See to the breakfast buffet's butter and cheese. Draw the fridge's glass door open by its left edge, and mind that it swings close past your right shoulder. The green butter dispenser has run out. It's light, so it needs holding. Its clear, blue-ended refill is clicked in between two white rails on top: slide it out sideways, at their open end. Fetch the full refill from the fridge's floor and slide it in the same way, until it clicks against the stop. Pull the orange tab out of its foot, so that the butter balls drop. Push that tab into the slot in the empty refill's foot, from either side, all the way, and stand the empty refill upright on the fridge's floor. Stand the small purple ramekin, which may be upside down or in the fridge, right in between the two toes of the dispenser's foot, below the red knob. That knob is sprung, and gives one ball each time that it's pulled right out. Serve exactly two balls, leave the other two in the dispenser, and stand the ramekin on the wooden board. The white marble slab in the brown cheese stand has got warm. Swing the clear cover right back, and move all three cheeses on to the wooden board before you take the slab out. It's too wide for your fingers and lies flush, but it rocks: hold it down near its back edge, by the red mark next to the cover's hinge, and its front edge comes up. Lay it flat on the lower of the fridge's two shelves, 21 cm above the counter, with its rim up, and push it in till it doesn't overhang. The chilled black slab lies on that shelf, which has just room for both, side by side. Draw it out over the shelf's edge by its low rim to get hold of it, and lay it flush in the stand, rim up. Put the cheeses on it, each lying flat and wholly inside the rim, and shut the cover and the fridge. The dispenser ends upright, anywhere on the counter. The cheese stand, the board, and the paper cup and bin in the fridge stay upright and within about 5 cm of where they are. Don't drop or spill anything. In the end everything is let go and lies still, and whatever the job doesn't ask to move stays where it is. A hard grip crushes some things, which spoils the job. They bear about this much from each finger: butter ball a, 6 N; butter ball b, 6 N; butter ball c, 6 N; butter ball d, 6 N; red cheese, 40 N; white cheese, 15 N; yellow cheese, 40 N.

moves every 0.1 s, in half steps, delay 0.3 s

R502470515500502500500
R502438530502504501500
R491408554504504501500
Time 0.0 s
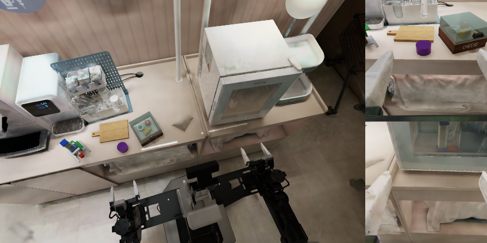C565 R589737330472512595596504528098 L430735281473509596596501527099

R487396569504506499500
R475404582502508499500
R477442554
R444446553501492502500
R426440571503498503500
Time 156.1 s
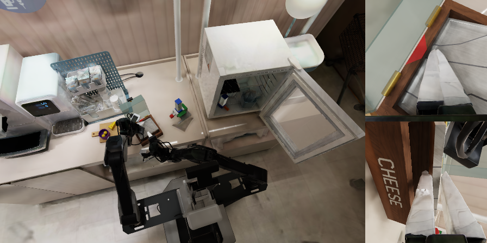C565 R447769360448535578480406529008 L436777382533562571590502456000

R504496501 L493444473
R507494498 L483414464
R513482489 L473394461506500502500
R517474482 L468388466510498503500
R521452470 L476414475508498502500
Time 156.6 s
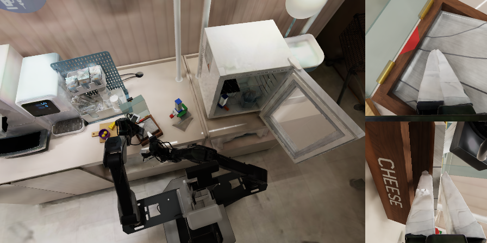C565 R447769360447535578480406529008 L437774377534566567590498456000

R523436463 L483438485508498500500
R541420466501504502492 L491464495506500500500
R556404470503506503492 L494478500
R584400480503506505492 L495480505506500502500
R608402493502508507492 L494480507508500502500
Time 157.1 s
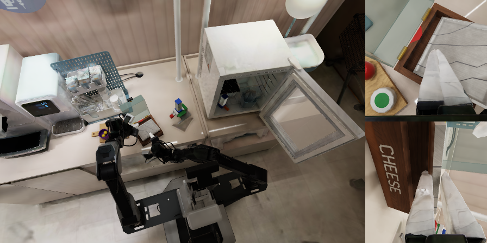C565 R451766357447537577478407530008 L433758370533566568590499457000

R616404493502506509492 L494480507508500502500
R616408493502506507492 L496484505
R617408491500504506492 L498490501
R618408493500504508492 L499494502
R618410493502504509492
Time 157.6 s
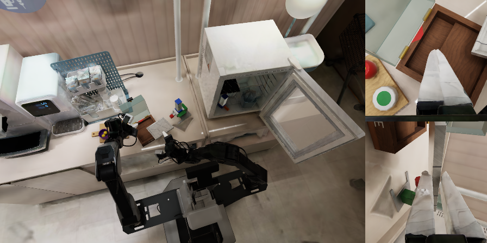C565 R475750353452539579476408531008 L432757369533565568590499457000

R619414491502504507492
R619416491500504506492
R619416491500504506492
R618416493502506507492
R618418495502506507492
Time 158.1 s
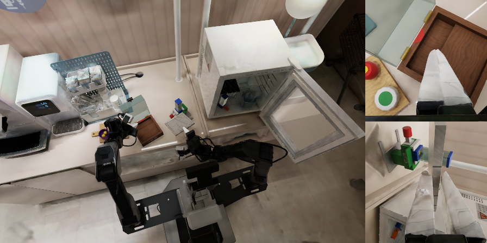C565 R501735353454539580478408532008 L432756369533565569590500457000

R621430505502510507492
R625438512502516507492
R628454523502522507492
R629464530504526507492
R630472534505526505492
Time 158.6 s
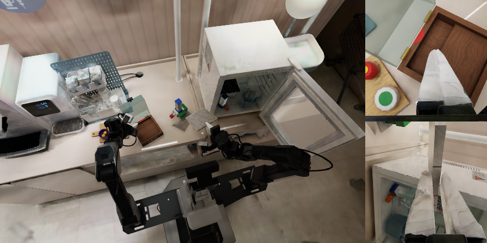C565 R533719354460541582479409535008 L432756369533564569590500457000

R629476536505522505492
R632480541507518506492
R635482544507516506492
R637482546507516506492
R638478549509518505492
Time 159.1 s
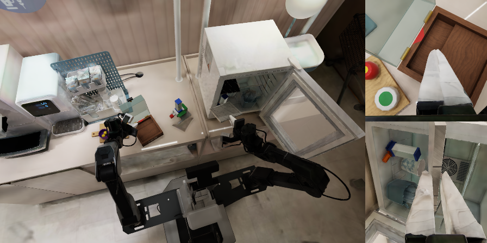C565 R563716362474541587486409539008 L432756369533564569590500457000

R636478550512518503492
R631484553512516501492
R598504573522512502492
R565520593530508504492
R526542601534500505492
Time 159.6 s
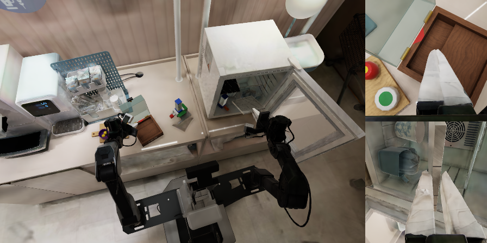C565 R593716372479539590492408538008 L432756369533564569590500457000

R510552607536500506492
R496540605530500504492
R485528606526498503492
R475520599520496503492
R473510584514496502492
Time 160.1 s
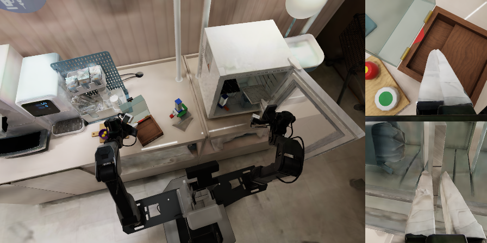C565 R607723392485521597497402520008 L432756369533564569590500457000

R472490571513496499492
R472492569512496501492
R477490552510496501492
R480488536508498500492
R485486517506498500492
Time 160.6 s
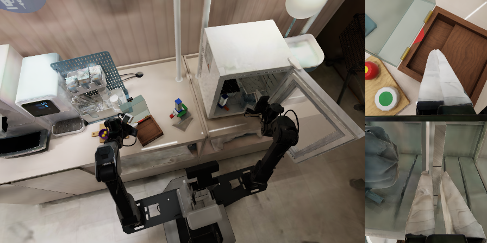C565 R605729412484511598498401510008 L432756369533564569590500457000

R483484508
R487484503
R487484501
R487484501
R487484501
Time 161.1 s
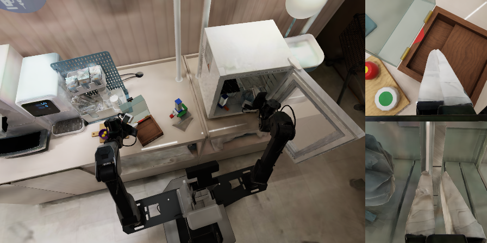C565 R604730418484508598498400508008 L432756369533564569590500457000

R487484501
R494486500
R498486499
R500488500
R500490500
R500496500
hold
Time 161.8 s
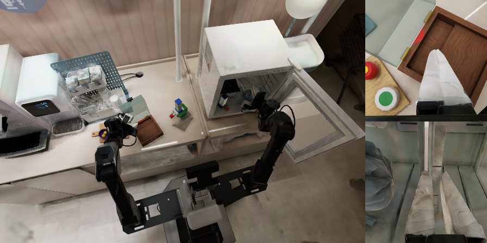C565 R602729419483508598498400507008 L432756369533564569590500457000

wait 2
R500504500
R498506501
R498518501
R499530502
R501534502496500501514
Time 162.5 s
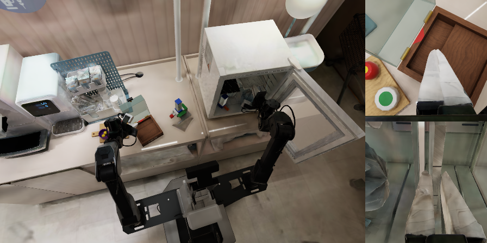C565 R602728419483506598498400505008 L432756369533564569590500457000

R499530502496500501508
R500522500496500501522
R500530500493500502515
R500530500493500502509
R501528498493500502500
